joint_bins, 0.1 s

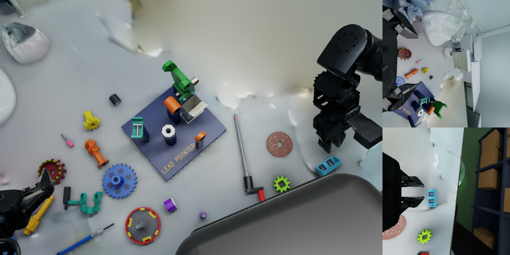R joints -49 -59 90 -78 47 -75 50, 183 -380 56, -50 -9 -86, -16 99 -1, 26. L joints 25 16 28 -153 6 74 -37, 355 332 284, 79 -21 -58, -27 -96 -1, 107. Camera 164 42 907, 23 -9 -97, -36 -93 0

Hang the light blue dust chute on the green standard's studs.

128 127 128 127 130 128 127 64 128 128 128 128 128 128 128 255
